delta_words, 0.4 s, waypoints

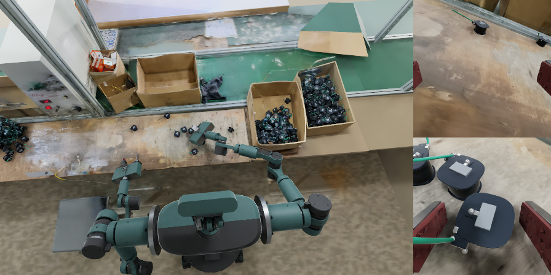R -115 1239 573, -66 61 45, 56 0 83, 53. L -451 1180 378, -8 37 93, 93 -31 21, 86. Camera 1257, -1 92 39, 100 1 0

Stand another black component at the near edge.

R right 1 down 1 away 2 tipaway 0 close 41 L left 1 up 2 tipaway 0
